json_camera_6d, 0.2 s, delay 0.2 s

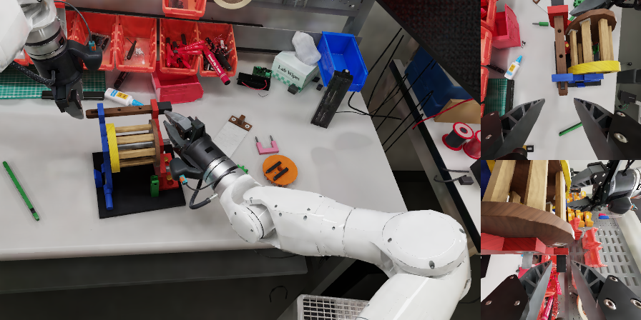R -152 -90 892, -68 -66 33, 19 -59 -79, 30. L -335 -111 842, 2 55 83, 22 81 -54, 46. Camera 858, 18 -58 -79
{"right": {"position": [-0.152, -0.090, 0.892], "rotation": [-0.713, 0.471, -0.519, 0.186, -0.587, -0.788], "gripper": 0.030}, "left": {"position": [-0.335, -0.111, 0.842], "rotation": [0.975, -0.196, 0.103, 0.220, 0.811, -0.542], "gripper": 0.046}}

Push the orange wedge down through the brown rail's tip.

{"right": {"position": [-0.144, -0.084, 0.889], "rotation": [-0.716, 0.468, -0.518, 0.186, -0.587, -0.788], "gripper": 0.030}, "left": {"position": [-0.396, -0.112, 0.827], "rotation": [0.994, -0.071, 0.081, 0.104, 0.838, -0.536], "gripper": 0.046}}
